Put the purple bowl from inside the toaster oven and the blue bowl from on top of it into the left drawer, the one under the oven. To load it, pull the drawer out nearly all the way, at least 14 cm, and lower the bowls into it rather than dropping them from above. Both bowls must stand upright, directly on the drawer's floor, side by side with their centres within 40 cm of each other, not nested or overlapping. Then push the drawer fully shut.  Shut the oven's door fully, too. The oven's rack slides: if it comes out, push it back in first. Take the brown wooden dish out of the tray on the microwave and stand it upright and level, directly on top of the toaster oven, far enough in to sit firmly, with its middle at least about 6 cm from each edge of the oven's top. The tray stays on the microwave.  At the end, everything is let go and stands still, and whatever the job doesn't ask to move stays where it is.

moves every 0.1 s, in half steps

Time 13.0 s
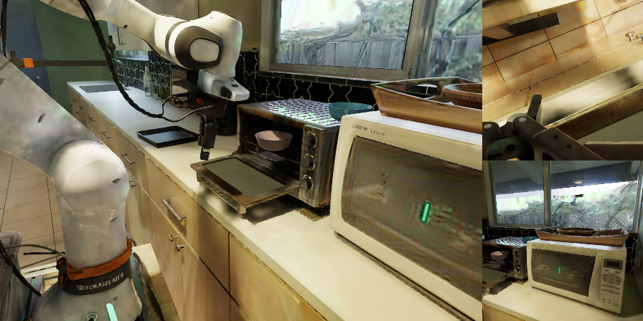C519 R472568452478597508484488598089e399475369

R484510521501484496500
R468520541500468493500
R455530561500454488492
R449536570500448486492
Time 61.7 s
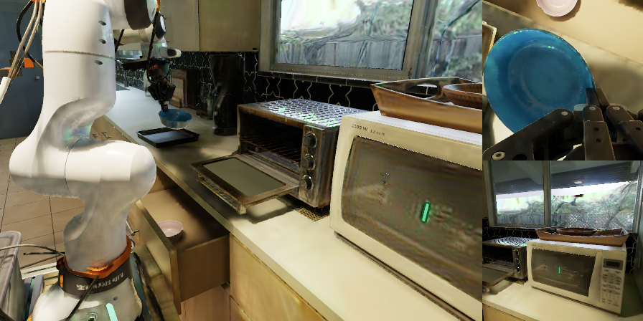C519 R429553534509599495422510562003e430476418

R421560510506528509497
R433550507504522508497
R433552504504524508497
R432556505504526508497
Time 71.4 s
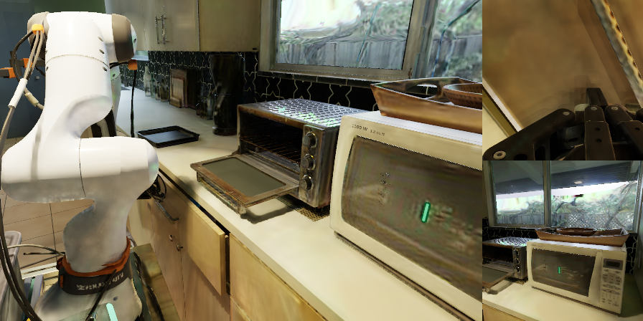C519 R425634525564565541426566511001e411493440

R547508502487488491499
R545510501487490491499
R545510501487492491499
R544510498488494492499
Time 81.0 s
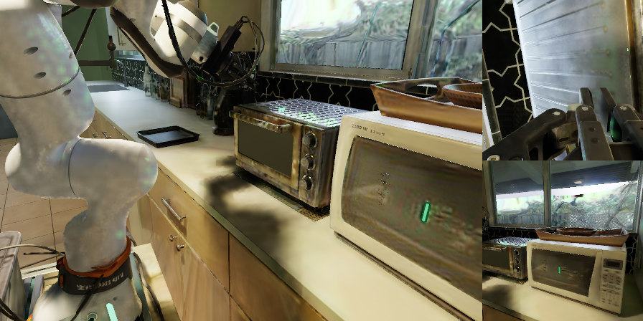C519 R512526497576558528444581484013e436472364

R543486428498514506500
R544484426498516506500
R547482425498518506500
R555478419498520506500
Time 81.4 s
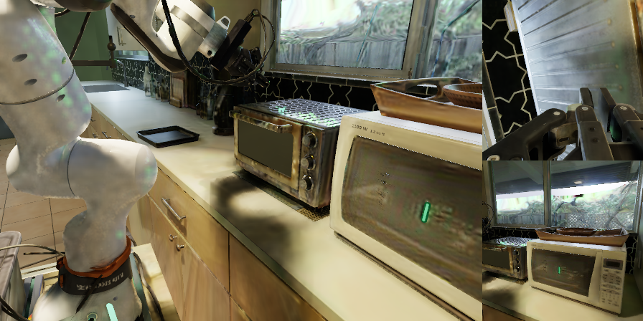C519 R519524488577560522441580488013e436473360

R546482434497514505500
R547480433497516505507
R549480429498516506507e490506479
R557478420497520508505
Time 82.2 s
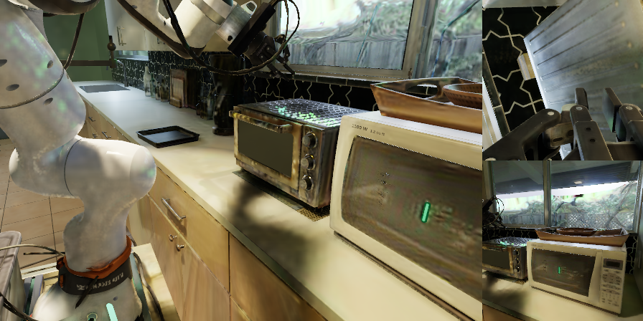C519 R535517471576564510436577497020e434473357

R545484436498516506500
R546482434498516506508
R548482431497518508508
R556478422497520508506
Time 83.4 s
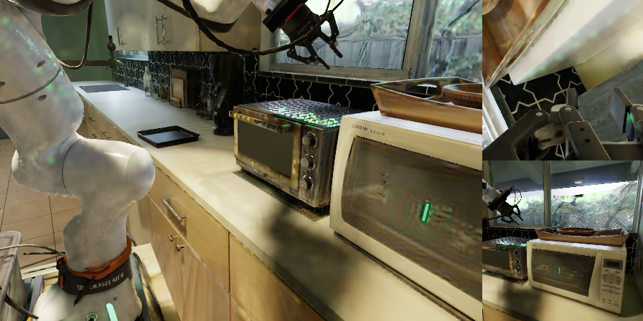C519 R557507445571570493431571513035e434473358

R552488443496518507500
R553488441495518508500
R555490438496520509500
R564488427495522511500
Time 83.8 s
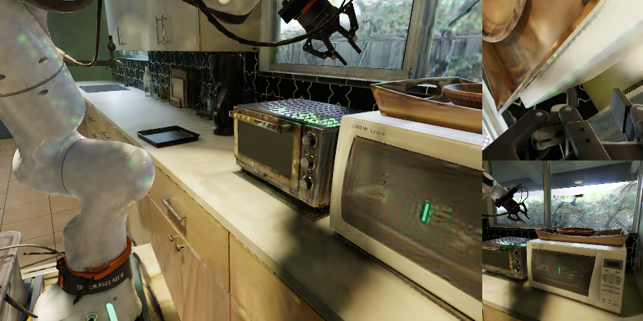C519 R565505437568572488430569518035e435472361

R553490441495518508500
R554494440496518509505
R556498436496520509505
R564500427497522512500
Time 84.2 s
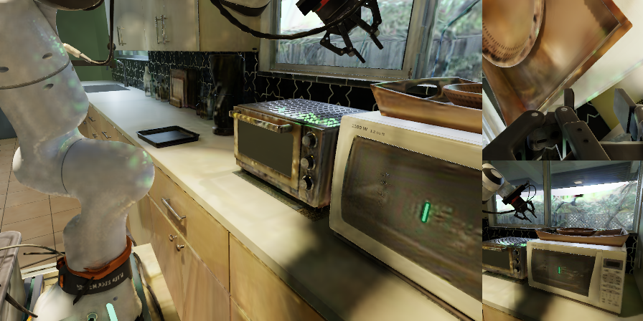C519 R573503429564575484429566523040e438471365

R552500439496518509500
R554506440497518512500
R555512438498518513500
R561516432499518516500
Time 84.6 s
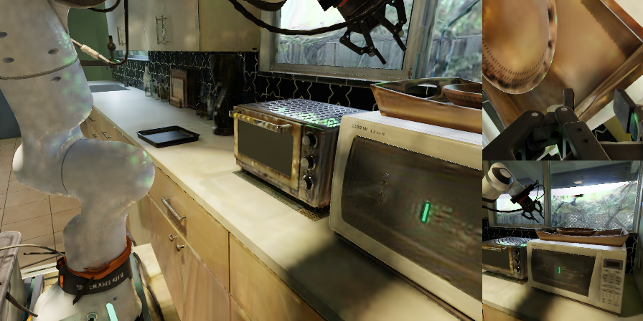C519 R580504420559579480427562530040e441471370

R552512443498516513500
R546510451498514511500
R540510464497512508500
R535510468497510508500
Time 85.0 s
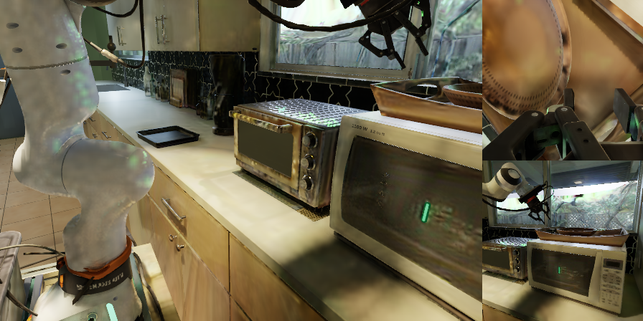C519 R587506413553582478426557534040e444471377

R533510471498510506500
R529508474498508506500
R525506476499508504500
R523504479498506503500
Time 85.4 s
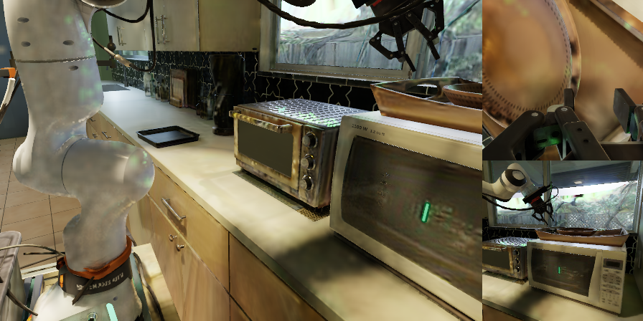C519 R590507410550584477425555537040e446471383

R520504480498506503500
R518504480498506503500
R519506479498506503500
R515504481499506502500
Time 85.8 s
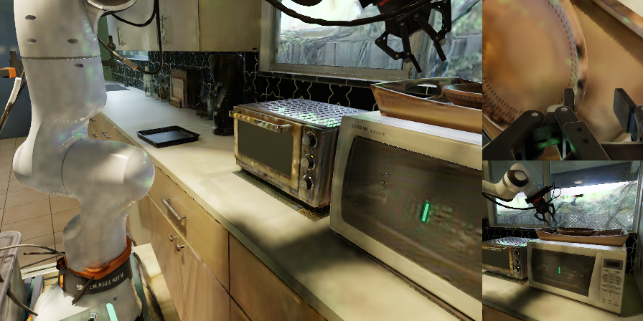C519 R592508409548585477425553539040e448471386

R511502483
R507502486
R504502486
R503502488
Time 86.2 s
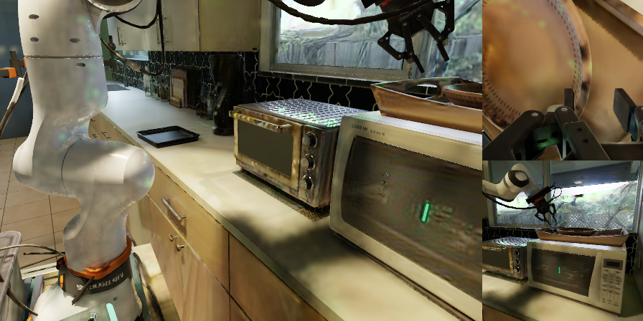C519 R593508408548585476425553539040e448472388

R502502489
R502502494
hold
hold
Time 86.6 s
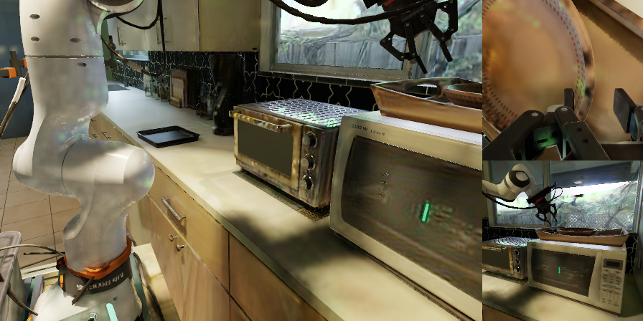C519 R594508407547585475425553540040e449472388

hold
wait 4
R508520496
R519538489
R530556484
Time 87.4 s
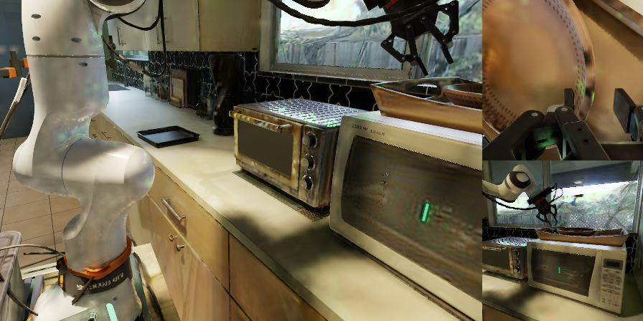C519 R595510406547585476425553540040e449472390

R536570481
R539574478
R541576474
R530556479496500499460
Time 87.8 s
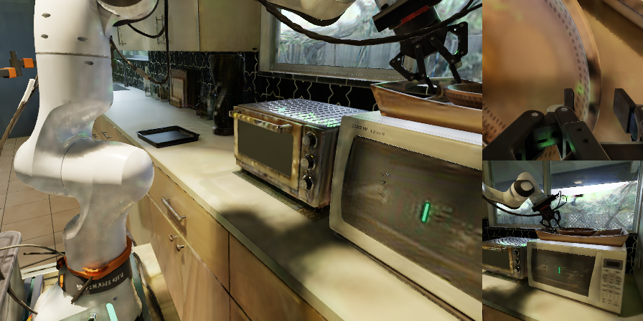C519 R600519404547585476425553540038e451473394

R520536484497500501460
R511520490497500501464
R506512494500500500473
R504506493500500500483
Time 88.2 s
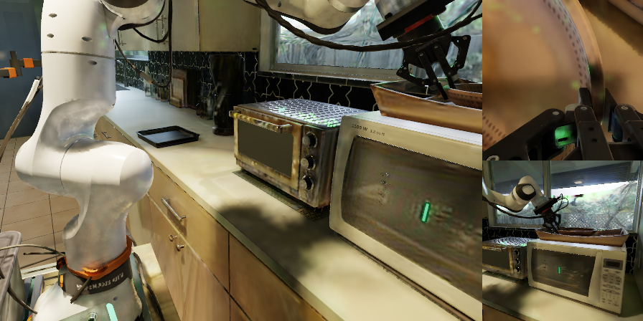C519 R601522404547585475425553539014e452474397

R503506492500500500486
R502508494500500500486
R499510497500500500487
R498510499
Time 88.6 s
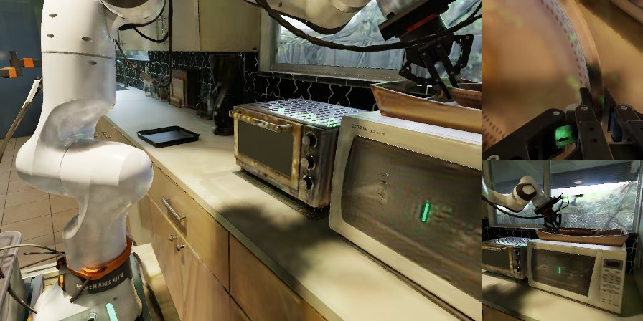C519 R602521403548584475426554539014e453474397

R497510501
R497510501
R497510501
R499490502493500488490
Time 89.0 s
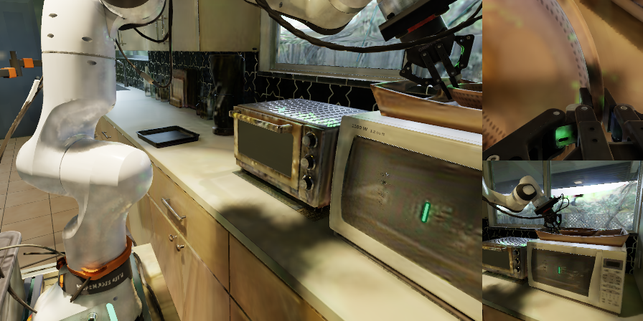C519 R603522402549584475426555539013e453474396

R501468503485500476490
R501432506487500472490
R497400512495500475490
R502362511502498479490
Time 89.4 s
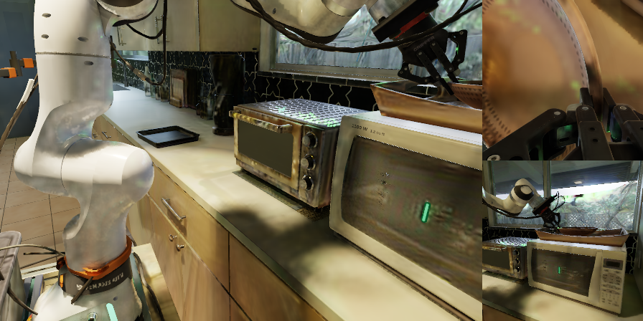C519 R603518403555577468430564533012e451473394

R505334503504500483490
R504360498502502489490
R499394497500502493490
R500432500
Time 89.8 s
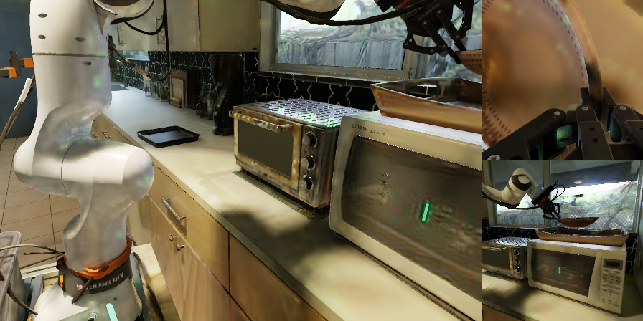C519 R603505403558575469433566534012e450472392

R500450500
R500456500
R500454500
R502458501
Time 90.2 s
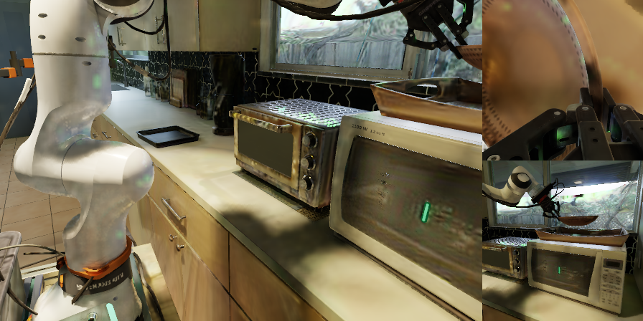C519 R603502403559575469433566534012e450472392

R500470500
R501484498
R501496496
R502502497
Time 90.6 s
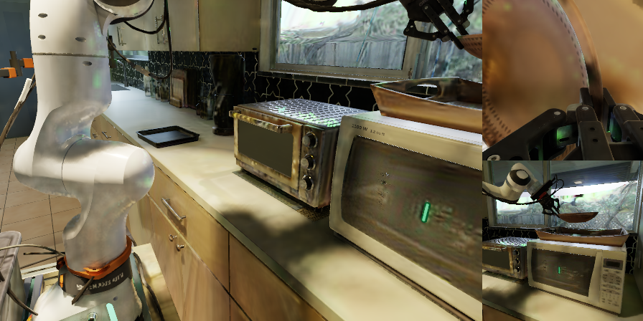C519 R603498404560574469434567534012e450472392

R501504498
R500504500
hold
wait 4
R481502521502494501490
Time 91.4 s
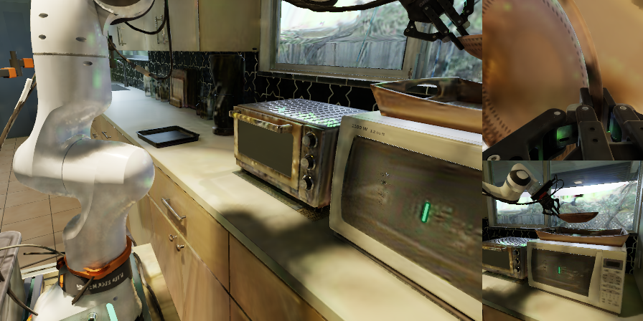C519 R603498404559574468434567534012e450472392

R463502545502488501490
R444502566502484501490
R448502557504486501490
R442500560507484500490
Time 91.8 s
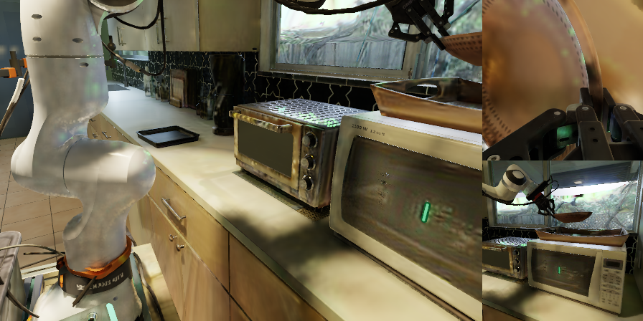C519 R598498411560574470432567528012e448472388

R437500559507484500490
R429500568507482500490
R442500555508486498490
R440498559508484498490
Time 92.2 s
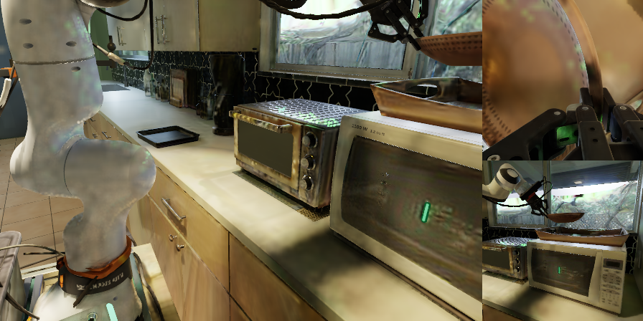C519 R591499420562575475429566523012e446471381

R436498561507484500490
R428498570506482499490
R439496556506486499490
R438496558504486498490
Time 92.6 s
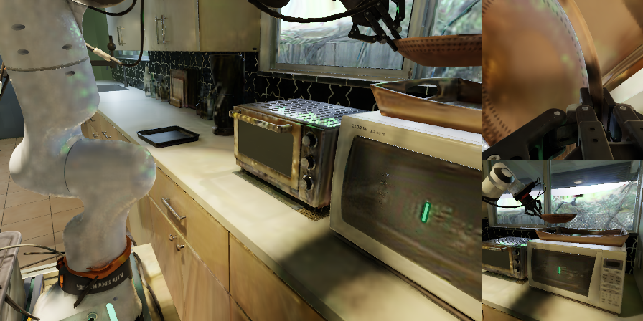C519 R584499429562576481427565519013e444471376

R437494559504484498490
R429494568504482498490
R440492554505486496490
R438492555505486496490
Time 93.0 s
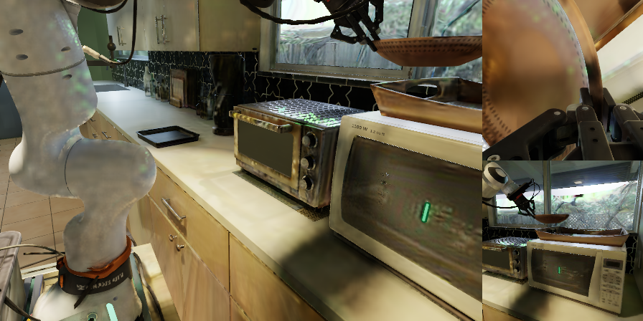C519 R576499438563576486425565513013e442471373

R435492558505486496490e480502468
R427492567504484498490e479502470
R440490551502488497490
R440492551502488497490
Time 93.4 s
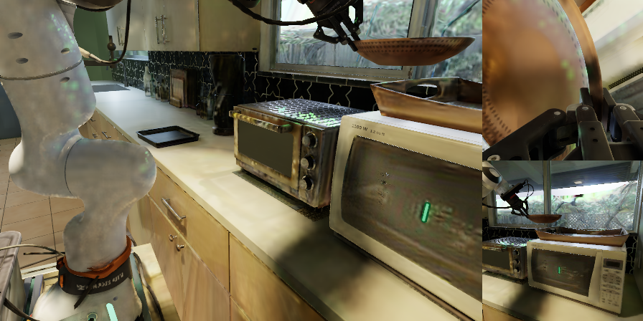C519 R568499448564577491424564507013e441471372

R439492553504486498490
R431492562504484498490
R441492550504486498490
R436492554506486499490
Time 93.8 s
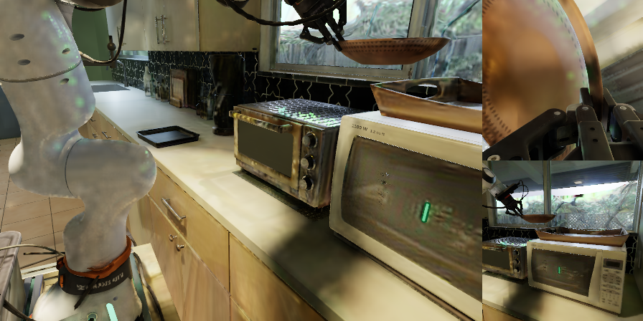C519 R562499456564576496424564502013e440471371

R432494556506486499490
R426494566506482499490
R437494552506486499490
R435498555504486501490
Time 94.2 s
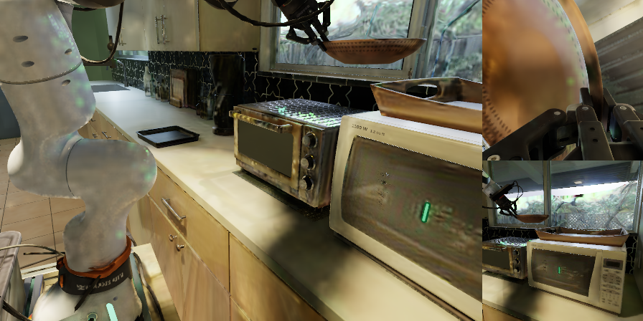C519 R554499465565576501424564496013e440471371

R433504559504486501490
R424508568506484502490
R436506554506488502490
R439518553507488500490
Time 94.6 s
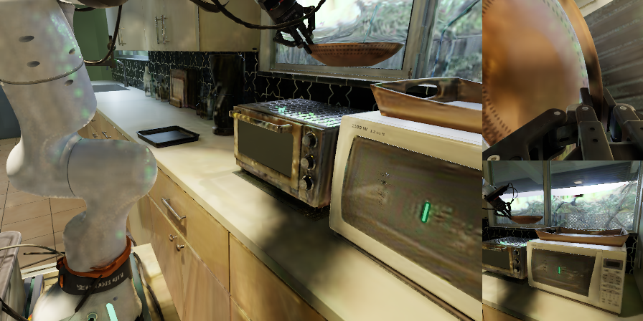C519 R547501473564577504424564490013e440470371

R442530553507488500490
R436540561507486500490e486498493
R448530550507490500490e486500493
R456542541508492498490
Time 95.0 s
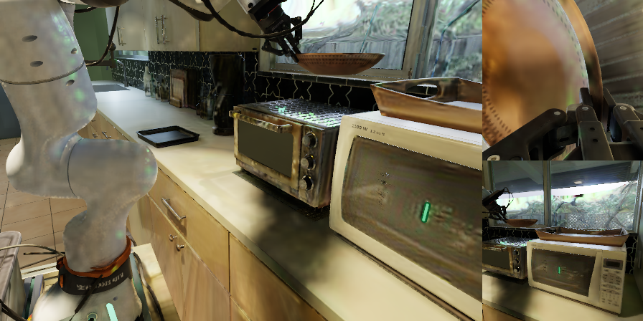C519 R540507480562578508423563485013e439470372

R469556532508496498490
R475574531508496498490
R481558521507498497490
R485562519506500494490
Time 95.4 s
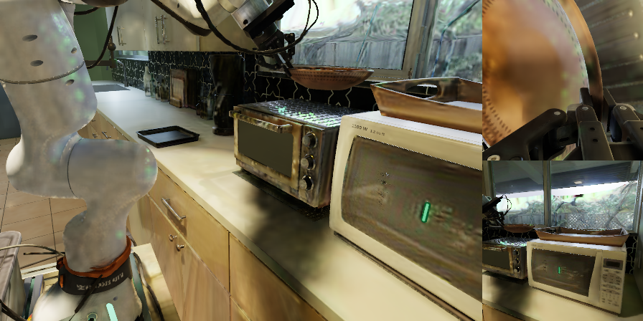C519 R536518484560579509422561485013e439470372

R491558518507500493490
R492558516505500492490
R493554514505500492490
R495534511504500493490
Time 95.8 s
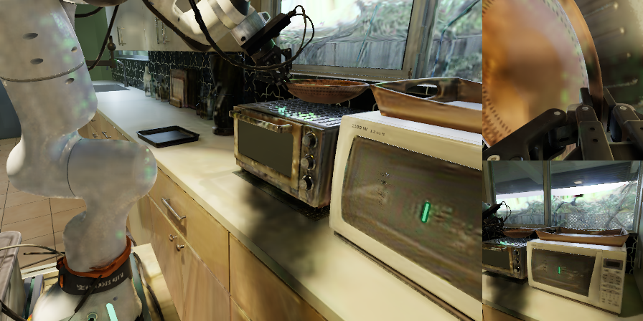C519 R535527486561579509423561485013e439470374

R497524508506500494490
R500518507506500494490
R501516506507500493490
R501516506507500493490
